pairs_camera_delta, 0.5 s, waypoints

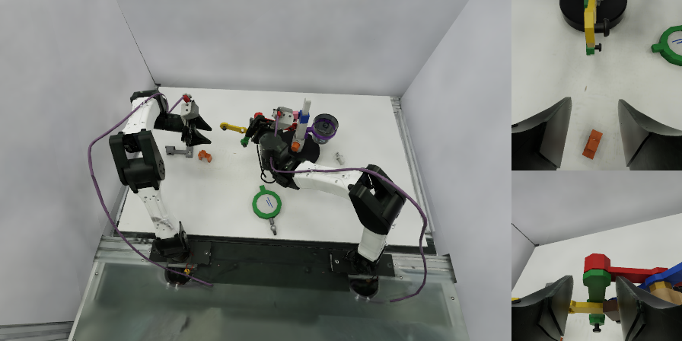R 14 -163 877, -10 -86 49, 91 12 39, 48. L -167 -128 918, 94 9 33, 7 89 -46, 50. Camera 930, 0 -47 -88

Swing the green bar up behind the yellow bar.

R: position x=+0 y=+1 z=+3 rotation rx=-0.1 ry=+0.0 rz=+0.1 grip=-41 | L: position x=+1 y=+0 z=-1 rotation rx=-0.1 ry=-0.4 rz=+0.1 grip=+1
